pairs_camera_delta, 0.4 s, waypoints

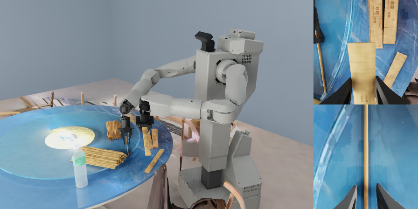R -187 235 1819, 6 100 4, -99 7 -15, 26. L -70 158 1736, -2 78 63, 100 -3 7, 31. Base. Camera 891, 0 -94 -34

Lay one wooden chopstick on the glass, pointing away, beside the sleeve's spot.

R: position x=+2 y=+0 z=-1 rotation rx=-0.1 ry=-0.1 rz=-0.4 grip=-26 | L: rotation rx=-0.1 ry=+0.0 rz=+0.0 grip=-31
